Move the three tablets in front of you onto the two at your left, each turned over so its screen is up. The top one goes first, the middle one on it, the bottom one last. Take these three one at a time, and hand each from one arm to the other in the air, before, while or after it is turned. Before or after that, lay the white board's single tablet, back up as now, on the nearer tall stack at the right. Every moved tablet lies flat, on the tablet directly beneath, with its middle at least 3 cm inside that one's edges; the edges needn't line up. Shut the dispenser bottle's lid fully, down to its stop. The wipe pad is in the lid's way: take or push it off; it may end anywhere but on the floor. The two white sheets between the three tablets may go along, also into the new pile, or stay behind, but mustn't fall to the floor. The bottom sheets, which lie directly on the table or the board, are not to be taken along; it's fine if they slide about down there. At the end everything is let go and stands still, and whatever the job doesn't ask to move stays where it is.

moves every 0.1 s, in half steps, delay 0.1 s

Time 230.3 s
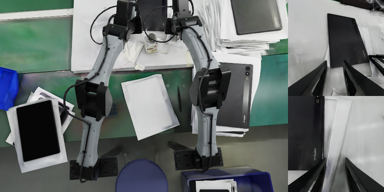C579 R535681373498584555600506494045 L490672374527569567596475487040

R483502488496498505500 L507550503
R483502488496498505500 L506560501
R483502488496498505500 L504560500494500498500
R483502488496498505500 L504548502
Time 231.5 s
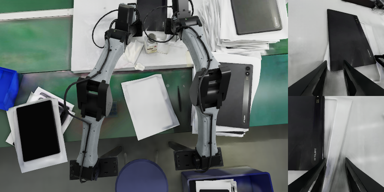C579 R535681373498584555600506494045 L491678374527568568596475487040

R483502488496498505500 L503540499494498498500
R485502489496498505500 L501542498492498499500
R485502489496498505500 L502542496492498499500
R485502489496498505500 L502542496492500499500
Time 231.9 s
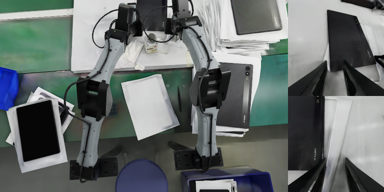C579 R534681373498584555600506494045 L491678375527568568596475486040

R485502489496498505500 L502542496492500499500
R485502489496498505500 L502542496492500499500
R485502489496498505500 L502542496492498499500
R485502489496498505500 L502542496492498499500
R485502489496498505500 L502540496492498499500
R485502489496498505500 L502540496492500499500
R485502489496498505500 L502540496492500499500
R485502489496498505500 L502540496492500499500
R485502489496498505500 L502540496492498499500
R485502489496498505500 L501540498492498499500
R485502489496498505500 L501538498494498499500
R485502489496498505500 L501530498
R485502489496498505500 L501530498494500499500
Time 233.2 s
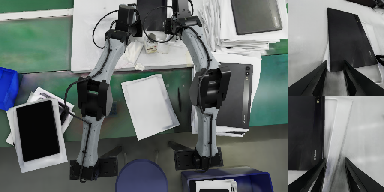C579 R534681373498584555600506494045 L491679374527568568596475487040

R485502489496498505500 L502530496494500499500
R485502489496498505500 L501530498
R487502490496498505500 L501530498
R487502490496498505500 L501530498
R487502490496498505500 L501528498
R482502490495498507500 L512528498494498498505
R477502492495498507500 L524528500494498498505
R472502494495498507500 L535530500493498497500
R470502498497498507500 L542530499493498497500
R472504503499498506500 L547530496492500494500
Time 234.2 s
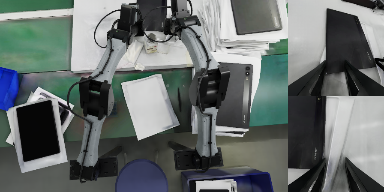C579 R533681372497585553600507494045 L492679376526568569596475488045

R471504503499498506500 L556530492493502495500
R470504504499498506500 L561530489494506493500
R467504505499496506500 L565530485492508492500
R465504505502496505500 L572528485493510491500
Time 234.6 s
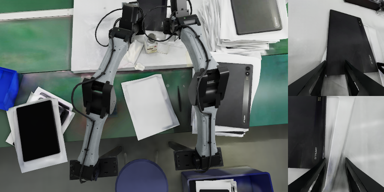C579 R533681372498585552599508492045 L492679377522568570597476493045

R465504506502496505500 L577528483493512491500
R463504506502496505500 L580528480493514491500
R463504506504494506500 L583528479494514489500
R460504507503494508500 L588528477494516489500
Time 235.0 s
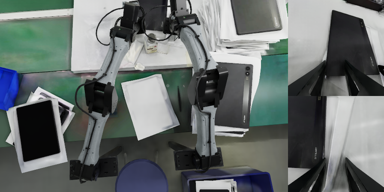C579 R533681372498585552599507491045 L492679378520569570597477496045

R460504507503494508500 L588528477493516486500
R460504507503494508500 L588528477493518486500
R460504507504492506500 L587528475493518486500
R460504507504492506500 L587528470492520488500
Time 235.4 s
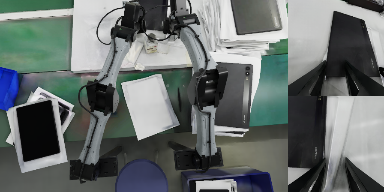C579 R533681372498585552599508491045 L492679379518568571597477497045

R461504505504492506500 L587528470492520488500
R461504505504492506500 L587528470492520488500
R460504507504492506500 L587528470492520488500
R461504505504492506500 L587528470492520488500
R459504509504492506500 L588526473492520479500
R458504512504492506500 L588524473491520470500
R456504516504492506500 L588522473491520461500
R455504518503492508500 L589522471490522457500
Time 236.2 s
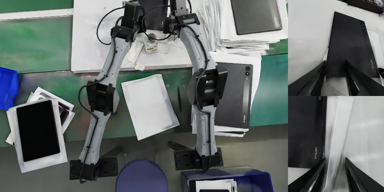C579 R533681373499586552599507490045 L492679380519567571597475498045

R454504520505492509500 L590520469488524451505
R453504519505492509500 L590518469487526451505
R453502519505492509500 L592516464483528449505
R453504517507492509500 L591514461481528448500
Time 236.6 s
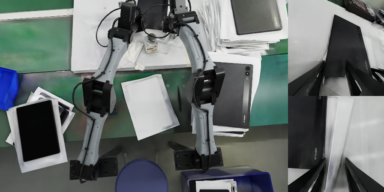C579 R533681374500586551599506490045 L492678381527562573592462498051

R452502514507492509500 L593510457479530447507
R453502512507492509500 L594508454479530447506
R453502512507490509500 L594504454479530447509
R453502512507490509500 L593502451479532447506
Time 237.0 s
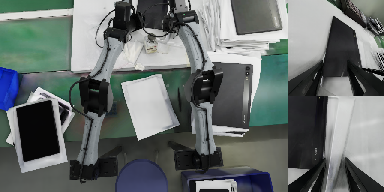C579 R533681374500586551599506490045 L492676382538557572585447498060

R454502511507490509500 L593498451477532447509
R452502510507490509500 L591494450479534447506
R454504511507490509500 L591488450478534449510
R454502511507490509500 L591486450478536449507
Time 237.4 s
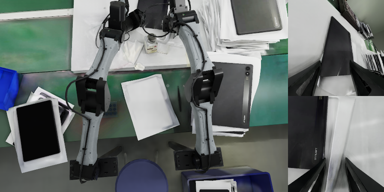C579 R533681374500586551599506490045 L493674382549552571574433498072

R454502511507490509500 L591480450480536450511
R454504511507490509500 L589476449481538448507
R454502511507490509500 L589470451484538447510
R454504511507490509500 L586462452485538448506
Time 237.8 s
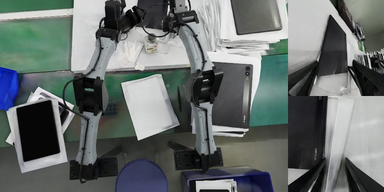C579 R533681374500586551599506490045 L493672382557546568563422501086

R454504511507490509500 L585456454487540449506
R452504510507490509500 L585450454490540448500
R452504510507490509500 L586444457494540454505
R454502511507490509500 L586442457498538460500
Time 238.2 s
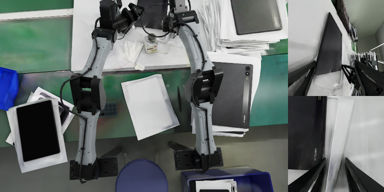C579 R533681375500586551599506490045 L492669382566539564547412504095

R452502510505490509500 L588450458500538470500
R452502510505490509500 L585448459501536472500
R452502510505490509500 L585446459503536473500
R453502508507490509500 L585444460503534473500
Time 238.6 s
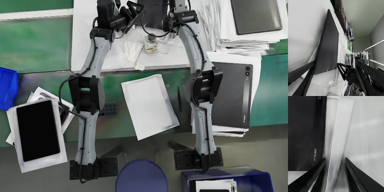C579 R532681375500586551599506490045 L493667381571535561541409505097

R457502508505492509500 L570444469505528478500
R466504509505492509500 L553442477509522480500
R472504505503494508500 L539440484510520482500
R478504506503494508500 L533444488511516485500
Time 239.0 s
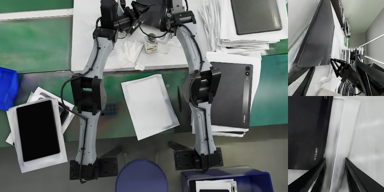C579 R529681375498585552599508492045 L499664378578531555534406506097

R481504505502496505500 L531446489512516488500
R482504505502496505500 L528454490513514490500
R482504505502496505500 L528458490513514490500
R482504505502496505500 L528460490513514490500
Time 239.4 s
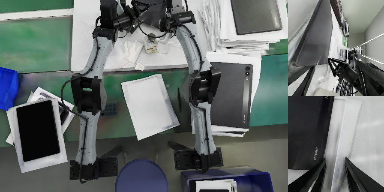C579 R529681375497585552599508492045 L500663378578530554532406506097

R482504505502496505500 L528460490513514490500
R482504505502496505500 L528460490512514492500
R482504505502496505500 L528460490512514492500
R482504505502496505500 L528460490512514492500
R482504505502496505500 L528462490512514492500
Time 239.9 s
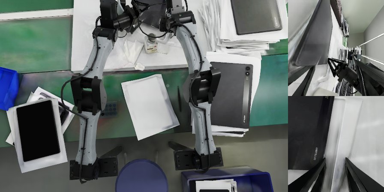C579 R529681375497585552599508492045 L500662378578530554532405506097

R482504505502496505500 L528464490512514492500
R483504504502496505500 L528464490512514492500
R485504504 L526464490512514492500
R488504503 L528464490512514492500
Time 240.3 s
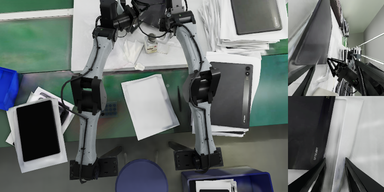C579 R528681375496585553599509492045 L500662378579529554532405505097

R488504503 L528466490512514492500
R488504503 L526466490512514492500
R488504503 L528466490512514492500
R488504503 L526466490512514492500
R488504503 L526466490512514492500
R488504503 L526466490512514492500
R488504503 L526466490512514492500
R488504503 L528466490512514492500
R488504503 L526468491512512492500
R488504503 L523468492509512493500
R488504503 L523470492509510493500
R490504502 L523472492509510495500
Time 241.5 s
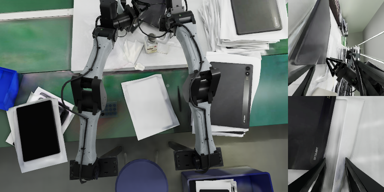C579 R528681375496585553599510493045 L500661378580528553531405503097

R490504502 L521476492509508495500
R490504502 L521476492509508495500
R490504502 L525478493511508496500
R490506502 L530480496514508497500
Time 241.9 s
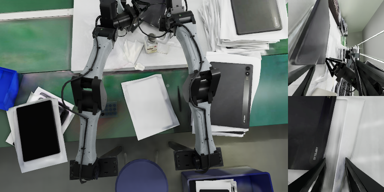C579 R528681376495585553599510493045 L501661378580527553531405502097

R490506502 L535482495516506498500
R492506503 L537484496520506500500
R493504501 L541488496519506502500
R495506502 L542492494519504502500
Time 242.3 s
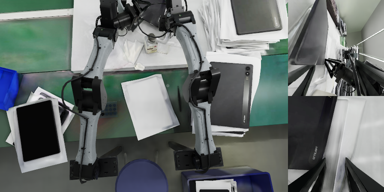C579 R527681376495585553599511493045 L501660378580525554531405498097

R495506502 L542492494519504502500
R495506502 L542494494519504502500
R496506500 L539486495519504502500
R496506500 L542480494521504502500
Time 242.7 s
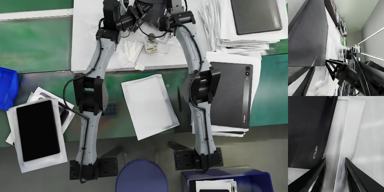C579 R527681376494585553599511493045 L503661378580524555532405496097

R497506501 L540482493519504502500
R497506501 L536484492516506503500
R497506501 L531482494514506502500
R497506501 L527480494513506501500
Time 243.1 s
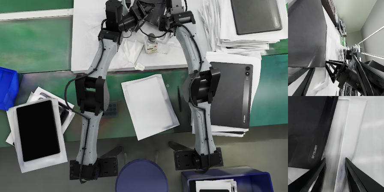C579 R527681376494585553599511494045 L505662378579523556533406493097

R497506501 L525478493513506499500
R497506501 L525480493513506499500
R497506501 L527480494513506499500
R497506501 L525480493511506500500
R497506501 L525480493511506500500
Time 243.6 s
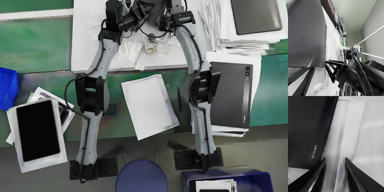C579 R527681376494585553599511494045 L505661378579523556533406492097

R497506501 L525480493511506500500
R497506501 L525480493511506500500
R497506501 L527480494511506500500
R497506501 L525482493511504500500
R497506501 L522482494509504500500
R500506500 L519482495509504500500
R500506500 L518482495507504499500
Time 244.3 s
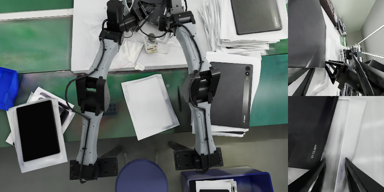C579 R527681376494584553599511494045 L506661378579523556534406491097

R500506500 L518482495508504497500
R500506500 L521490496509498504500
R498506499 L525498498509494510500
R500506500 L524500500507494509500
R500506500 L520500500507490509500
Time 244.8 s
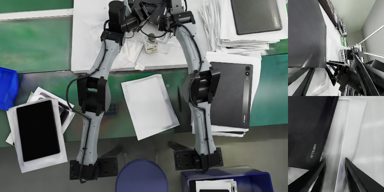C579 R526681376493584553599512494045 L509663378578524558536407490097

R501506498 L514500504506486511500
R503506499 L507500505506484511500
R504506500 L496486514512478507500
R509506500 L484478517515472505500
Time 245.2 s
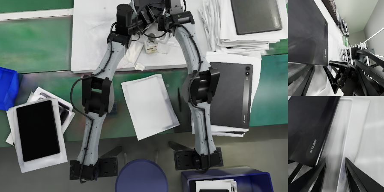C579 R525681376492584554599512495045 L513666378576526560539409490097

R509506500 L484478517514468502500
R509506500 L486476518514466502500
R510506498 L486476518515464500500
R510506498 L487476516513464499500
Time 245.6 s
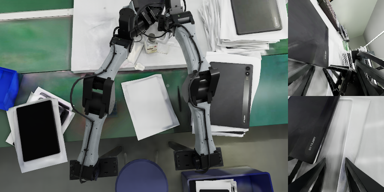C579 R525681376492584554599512495045 L512666380568522570541410489097

R512506498 L488476512511472500500
R512506498 L488480508506480501500
R512506498 L489482504502488501500
R512506498 L488484502501490503500
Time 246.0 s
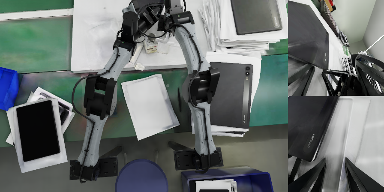C579 R525681376492584554599513495045 L512665381561518577542410489097

R512506498 L488484502501492503500
R512506498 L488484502501492503500
R512506498 L488484502501492503500
R512506498 L488484502501492503500
R512506498 L488484502501492503500
R512506498 L488484502501492503500
R512506498 L488484502501492503500
R512506498 L491486500499492502500
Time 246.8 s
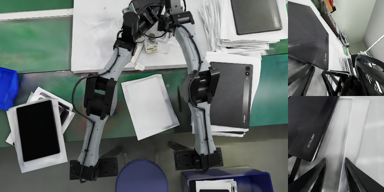C579 R525681376492584554599513495045 L512665381560518578542410489097

R512506498 L491486500
R512506498 L493486501
R512506498 L493486501
R512506498 L493486501
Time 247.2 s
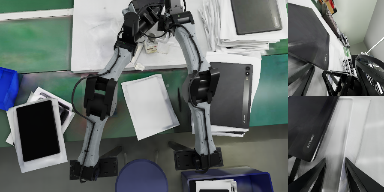C579 R525681376492584554599513495045 L511665381558519579543410490097

R512506498 L493486501
R512506498 L493486501
R512506498 L493486501
R512506498 L495486502
R512506498 L495486502
R513506499 L495488502
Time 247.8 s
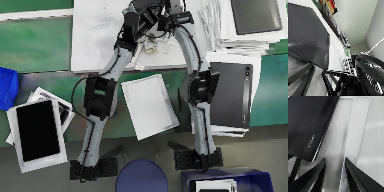C579 R524680376491584554599513495045 L512665381558520579543410491097

R520506500498504495500 L489490504
R520506498498504495500 L489490506
R520506498498504495500 L489490506
R534492491498504495500 L487490510500498496490
R548478484 L484490513495498491490
R557468479499508502500 L481492518490496487485
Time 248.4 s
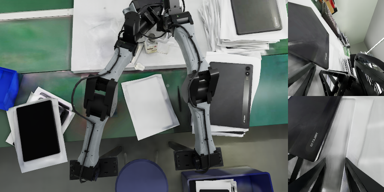C579 R524680376491583554599513496045 L512664380558520579543410491090

R564456478499510508500 L477494523487494486490
R558450482500516520500 L474496526486494483485
R558444492505524528500 L474506526484494482490
R553442499508530536500 L474518524482494481485
